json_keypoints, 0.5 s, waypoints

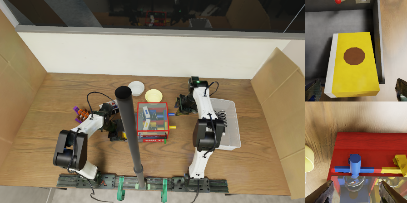R 372 -176 163, -2 43 -90, -100 -6 -1, 49. L 257 132 63, 1 -52 -86, -100 -2 0, 78. Camera -112 -36 1008, 54 0 -84, 3 -100 2
{"right": {"points": [373.9, -227.7, 270.9, 406.3, -173.6, 163.1, 337.2, -177.6, 162.6]}, "left": {"points": [255.5, 193.9, 165.6, 207.6, 131.0, 62.8, 305.7, 132.5, 63.1]}}

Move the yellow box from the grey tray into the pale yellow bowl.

{"right": {"points": [374.1, -227.7, 271.0, 406.7, -173.6, 163.1, 336.8, -177.6, 162.7]}, "left": {"points": [259.1, 189.8, 162.3, 212.9, 127.7, 58.1, 311.6, 132.9, 58.2]}}
